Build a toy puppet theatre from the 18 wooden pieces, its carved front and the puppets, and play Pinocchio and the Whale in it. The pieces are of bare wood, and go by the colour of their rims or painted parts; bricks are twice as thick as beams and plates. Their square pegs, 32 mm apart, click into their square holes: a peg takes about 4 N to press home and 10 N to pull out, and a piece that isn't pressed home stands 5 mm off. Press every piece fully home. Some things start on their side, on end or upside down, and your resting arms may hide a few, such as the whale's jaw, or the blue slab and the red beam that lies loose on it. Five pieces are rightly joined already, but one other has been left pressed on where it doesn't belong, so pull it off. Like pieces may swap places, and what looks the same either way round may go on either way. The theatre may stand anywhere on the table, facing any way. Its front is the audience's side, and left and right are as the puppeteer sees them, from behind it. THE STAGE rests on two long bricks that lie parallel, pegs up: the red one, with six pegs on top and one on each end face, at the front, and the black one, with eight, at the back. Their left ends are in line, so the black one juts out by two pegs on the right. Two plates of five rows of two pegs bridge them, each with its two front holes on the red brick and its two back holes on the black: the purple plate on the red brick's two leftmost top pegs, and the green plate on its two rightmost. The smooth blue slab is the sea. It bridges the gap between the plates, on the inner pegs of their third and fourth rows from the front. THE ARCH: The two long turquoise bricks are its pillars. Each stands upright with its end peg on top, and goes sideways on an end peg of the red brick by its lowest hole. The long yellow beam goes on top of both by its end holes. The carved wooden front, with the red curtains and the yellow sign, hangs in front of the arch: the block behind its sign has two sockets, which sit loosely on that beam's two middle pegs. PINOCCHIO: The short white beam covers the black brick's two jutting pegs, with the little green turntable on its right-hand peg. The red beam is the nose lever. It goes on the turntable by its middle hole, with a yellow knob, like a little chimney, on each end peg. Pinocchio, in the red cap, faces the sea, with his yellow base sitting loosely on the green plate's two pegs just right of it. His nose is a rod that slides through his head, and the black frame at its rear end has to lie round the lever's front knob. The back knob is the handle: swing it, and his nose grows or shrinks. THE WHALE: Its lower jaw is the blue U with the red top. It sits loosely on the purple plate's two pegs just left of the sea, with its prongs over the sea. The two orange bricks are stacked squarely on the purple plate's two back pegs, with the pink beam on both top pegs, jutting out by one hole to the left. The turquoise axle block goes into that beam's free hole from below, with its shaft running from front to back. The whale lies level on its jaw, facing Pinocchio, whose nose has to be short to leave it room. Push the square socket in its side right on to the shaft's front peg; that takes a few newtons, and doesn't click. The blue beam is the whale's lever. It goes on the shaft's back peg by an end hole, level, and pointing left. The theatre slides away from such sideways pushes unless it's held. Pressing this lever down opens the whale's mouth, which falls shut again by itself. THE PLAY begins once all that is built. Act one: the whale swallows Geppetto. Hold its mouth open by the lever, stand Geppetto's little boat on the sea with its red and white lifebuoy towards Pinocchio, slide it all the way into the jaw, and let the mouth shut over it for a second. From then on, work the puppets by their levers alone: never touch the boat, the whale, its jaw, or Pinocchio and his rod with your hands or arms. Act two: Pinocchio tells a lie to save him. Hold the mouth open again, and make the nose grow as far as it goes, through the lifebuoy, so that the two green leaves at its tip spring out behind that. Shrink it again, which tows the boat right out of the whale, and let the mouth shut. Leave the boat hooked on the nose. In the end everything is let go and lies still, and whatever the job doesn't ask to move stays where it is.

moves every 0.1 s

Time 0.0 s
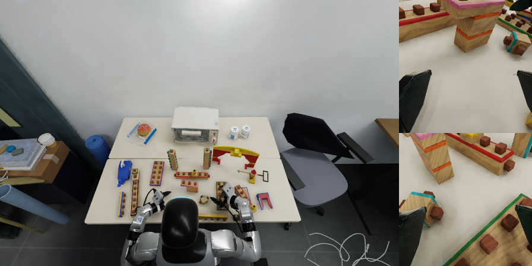C551 R523747344428542555564511576082e558727275 L470747337579529554560476424082e428736268

R498489503502499502500 L503497499501503500500
R496478506505499504500 L505495498502505500500
R497463514508500506500 L507493497502508500500
R501454519510501506500 L508493497502508500500
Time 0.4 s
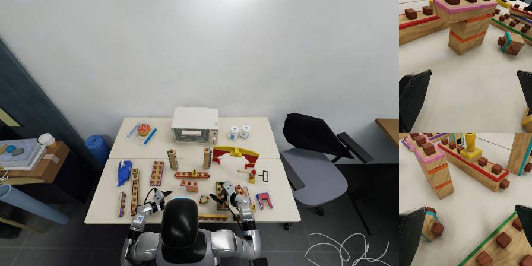C551 R522739348426535557564509577082e559727278 L472746337582528550556478420082e427736269

R513459530508506501500 L509493496501509500500
R524469537504511496500 L510494494501510500500
R529494533497513491500 L513492491501514500500
R530514525491513488500 L516490489502517499500
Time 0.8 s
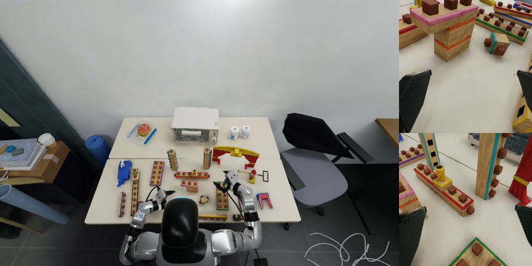C551 R528730359434536566572503570082e560723286 L476744335588528539545480413082e426735274

R524523515490510487500 L522486486504523500493
R519521511492508488500 L526485484506528502493
R511512506496505492500 L529484485511532505500
R506504504498502496500 L529486486514533508500
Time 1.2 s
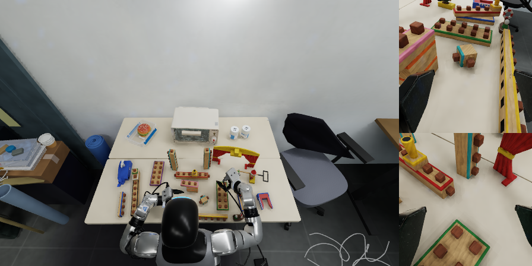C551 R533737362444549567577500564082e561721289 L486737330596528509512491401075e425732285

R504499502 L528490490517532511500
R503498502 L526494493519530513500
R502497501 L524498498520528516500
R502497502 L523500500521527517500
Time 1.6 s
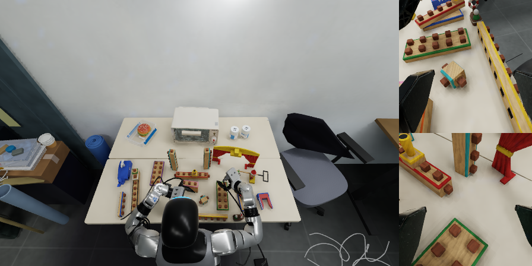C551 R534737363445550567577500563082e561721289 L496734327588544482474514405075e429727301

R501497501 L520504503520525520500
R501498501 L518507505519524523500
L516511508519522526500
L514513510519520528500
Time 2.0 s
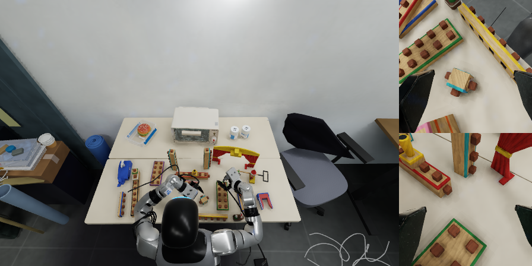C551 R534737363445550567577500563082e561721289 L503735328564571471440523423075e439717315

L512517513519516530500e533460527
L510518515519514531500e536459522
L508519515517510528500
L507519514515508525500
